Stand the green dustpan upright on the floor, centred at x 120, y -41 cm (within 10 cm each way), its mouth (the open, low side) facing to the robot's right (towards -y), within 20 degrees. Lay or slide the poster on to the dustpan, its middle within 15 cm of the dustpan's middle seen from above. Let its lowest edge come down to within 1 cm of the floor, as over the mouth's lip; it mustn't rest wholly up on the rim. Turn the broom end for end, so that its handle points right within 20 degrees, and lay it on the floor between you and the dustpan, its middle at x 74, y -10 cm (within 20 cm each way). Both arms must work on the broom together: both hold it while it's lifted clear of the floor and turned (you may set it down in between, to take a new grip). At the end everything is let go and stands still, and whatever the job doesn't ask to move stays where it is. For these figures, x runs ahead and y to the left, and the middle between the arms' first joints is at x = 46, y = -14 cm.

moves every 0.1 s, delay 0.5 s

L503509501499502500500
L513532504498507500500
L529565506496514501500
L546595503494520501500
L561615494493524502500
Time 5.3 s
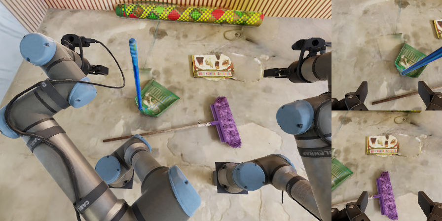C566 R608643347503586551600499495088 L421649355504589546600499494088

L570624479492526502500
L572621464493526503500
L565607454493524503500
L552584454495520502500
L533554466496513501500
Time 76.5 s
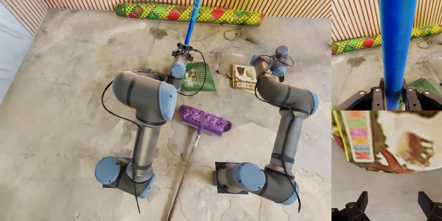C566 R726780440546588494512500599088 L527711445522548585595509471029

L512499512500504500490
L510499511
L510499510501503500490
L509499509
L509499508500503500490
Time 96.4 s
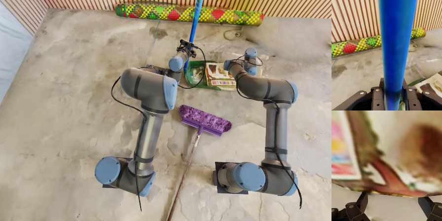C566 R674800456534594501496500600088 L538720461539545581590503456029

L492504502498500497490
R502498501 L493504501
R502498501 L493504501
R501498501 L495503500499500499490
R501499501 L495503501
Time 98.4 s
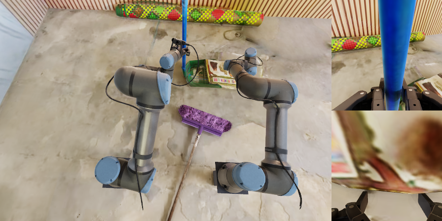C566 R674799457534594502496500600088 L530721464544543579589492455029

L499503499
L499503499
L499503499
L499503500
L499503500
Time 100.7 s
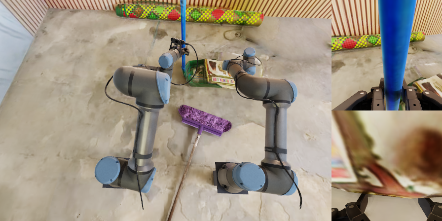C566 R669800457531595501495500600088 L529721464544544578589491455029

R487497503500499502500 L499502500
R486497504 L499502500
R487497504 L499502500
R488497503500499502500 L499502500
R487497503500498503500 L499502500
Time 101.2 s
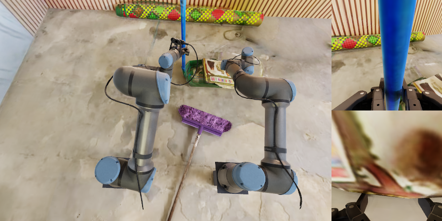C566 R664800458529596502493501600088 L529721464544544578589491455029

R484497503500498503500 L499502500
R485496503500499502500 L499502500
R488496502500500502500 L499502500
R489497502500500503500 L499502500
R490496503 L499502500
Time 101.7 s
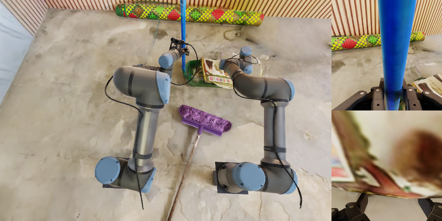C566 R659800459527596501492501600088 L529721464544544578589491455029

R490496503501500503500 L499502500
R490496503 L499502500
R491497502500500503500 L499502500
R492497502 L499502500
R491497502500500503500 L499502500
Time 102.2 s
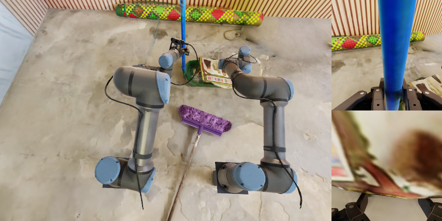C566 R654800459523597501491501600088 L529721464544544578589491455029

R491498501 L499502500
R490498501500500503500 L499502500
R491497502500499503500 L499502500
R490497502500499503500 L499502500
R492497502500499503500 L499502500
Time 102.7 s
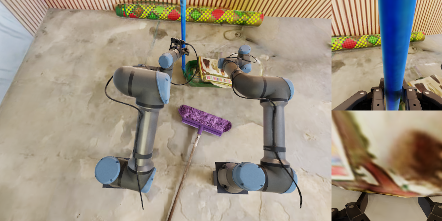C566 R651800460520598501491501600088 L529721464544544578589491455029

R492498501 L499502500
R494497502 L504501497500500501490
R497498501 L509499494501500503490
R498497502 L510499494501500503490
R498497502 L511499494502500504490
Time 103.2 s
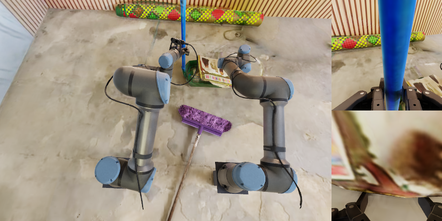C566 R648800460516599501491500600088 L529721464544544578589491455029

R498497502 L511499495502499504490
R499497501 L513498495502500505490
R499498501 L510498496501500504490
R499498501 L509498497501500504490
R499498501 L509498498501499503490
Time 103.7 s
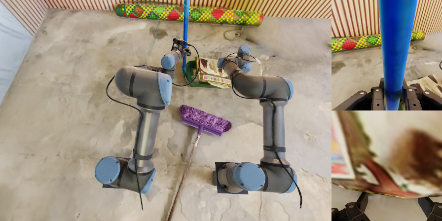C566 R646800460514599501491500600088 L532721463543544579589494455029

R499498501 L508498499501500503490
R500498501 L508497499500500502490
L507498498500500503490
L506497499
R501498501 L506497499501500502490
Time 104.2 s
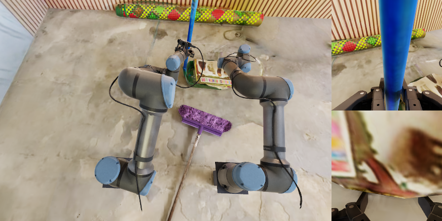C566 R646800460514599501490500600088 L537720461539545580590501456029

R502498501 L505497500
R503498501 L506497500501500502490
R503498500 L505499500
R503498500 L505499500
R502498500 L503499500500500501490
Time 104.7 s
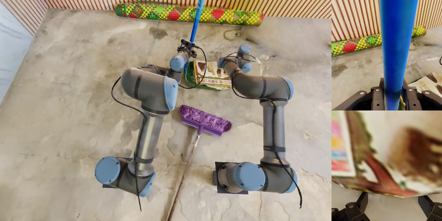C566 R646799460514599501490500600088 L539720460537546580590504456029

R502499500 L502499500
R502498500
R503498500 L501498501
R503498500 L501498501
R503498500
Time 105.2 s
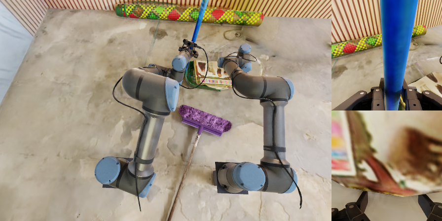C566 R647799461514599501490500600088 L542720460536546581590507456029

R503497500 L501500500
R503497500
R503497500 L501501500500500501490
R503498500
R504497500
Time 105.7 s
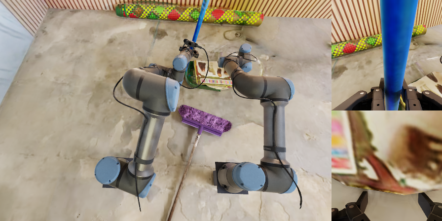C566 R648798461514599501490500600088 L542720460536547581589507456029

R504497500 L501500500
R503498500
R502499500
hold
hold
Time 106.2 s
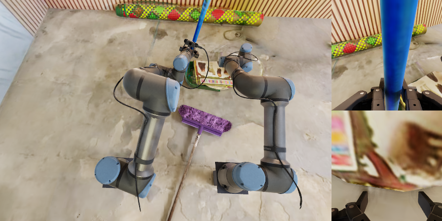C566 R648797461514599501490500600088 L542720460536547581589508456029

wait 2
L500500500500500500540
L500500500500500500540
L500500500500500500540
L500500500500500500540
L500501500500500500528
L500501500500500500516
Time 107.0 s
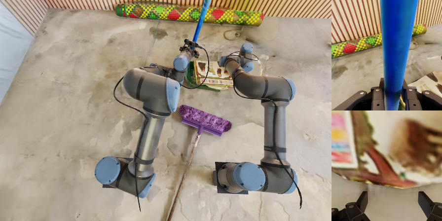C566 R649797460514599501490500600088 L543720460536547581589508456029

L500500500500500500505
hold
hold
hold
hold
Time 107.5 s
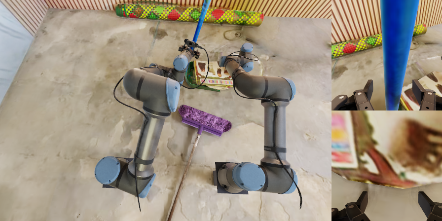C566 R649797460514599501490500600088 L543720460536547581589508456074

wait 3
R501494498500500500490 L498499495
R503489496500500500490 L496498491
R505485494500500500490 L494497487
R505486494 L494497488
R505485494 L494497488
R504488496 L495497490
R504488495500500500490 L495497490500500500495
R504488495500500500490 L494497490500500500495
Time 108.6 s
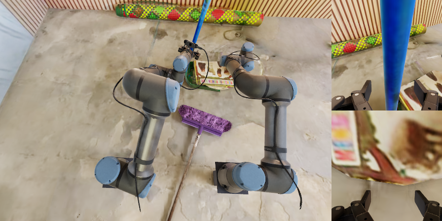C566 R650794460514599501490500600078 L542720458536547581589508456076

R505486494500500500491 L494497489
R505487495 L494497489
R504489495 L495497490
R503490495 L495498491
R503492496 L496498493
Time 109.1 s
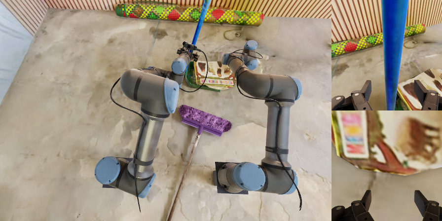C566 R652788458514599502490500600073 L540719453536547581589508456074

R503493496499500500490 L496498493
R502494497499500500490 L496498494
R502494497499500500490 L496498494
R502493498 L497498495
R502495497 L497498495
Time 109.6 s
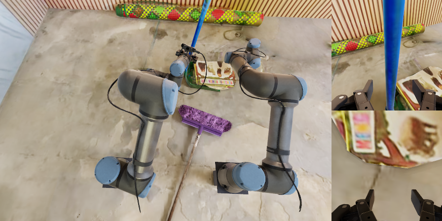C566 R654782456514599502490500600068 L538718448536547581589508456072

R502495497 L497498496
R502496497 L497499496
R502496498 L498499497
R501497498 L498499497
R501498498 L498499497
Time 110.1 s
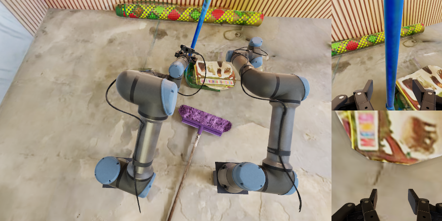C566 R655779455514599501490500600058 L536717446536547581589508456072

R501498498 L498499497
R501498498 L498499497
R501498498 L498498498
R501498498 L498499498
R501499498 L499499498
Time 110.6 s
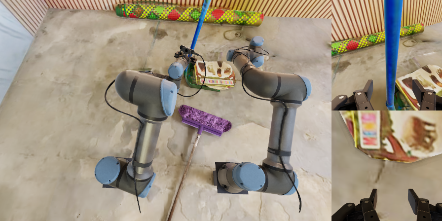C566 R655777454514599501490501600058 L535717444536547581589508456072

R501498498 L499499498
R501498498 L499499498
R501498498 L498499498
R501499499 L498499498
R501499498 L498499498
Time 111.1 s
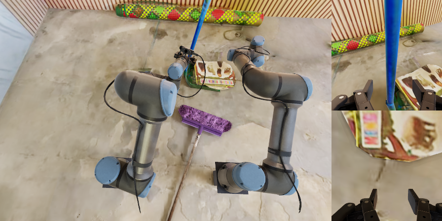C566 R656776454514599501490500600058 L535717443536547581589508456072

R501499498 L498499498
R501499499 L499499498
hold
hold
hold
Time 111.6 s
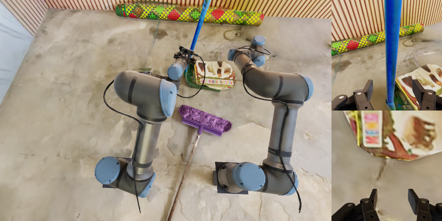C566 R656774453514599501490501600058 L534717442536547581589508456072

hold
R497499499
R488494497
R474487494500498499500
R458478491500496498500
R446471487500495497500
R435466480500494497500
R428462472500493497500
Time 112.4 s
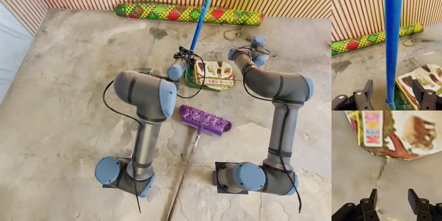C566 R656774453514599501490501600058 L534716442536547581589508456072

R423460462500492496500
R421458453500492496500
R421459442501491495500
R424460433501490495500
R430464424502490495500
